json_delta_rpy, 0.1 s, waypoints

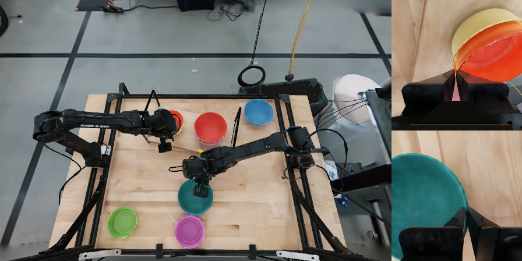R -91 -4 76, -11 28 -95, 97 -17 -16, 2. L 112 118 109, 28 -46 -84, 96 17 22, 2. Camera -255 4 932, 42 1 -91, 1 -100 0

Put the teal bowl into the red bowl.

{"right": {"position": {"x": 0.0, "y": 0.1, "z": 8.3}, "rotation": {"roll": 0.4, "pitch": 0.0, "yaw": 0.0}, "grip": 0.00}, "left": {"position": {"x": 0.0, "y": 0.2, "z": -4.3}, "rotation": {"roll": -0.1, "pitch": 0.0, "yaw": -0.2}, "grip": 0.00}}
